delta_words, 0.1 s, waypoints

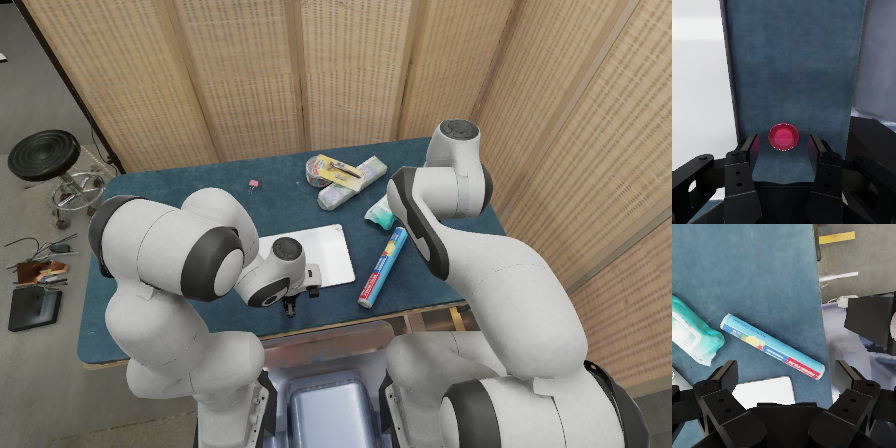R 232 813 533, 2 100 3, 2 3 -100, 85. L -133 1109 438, -8 100 -2, 17 -1 -99, 45. Camera 1140, 1 84 55, 100 -1 0

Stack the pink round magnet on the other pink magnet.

L down 8 ccw 1 close 40
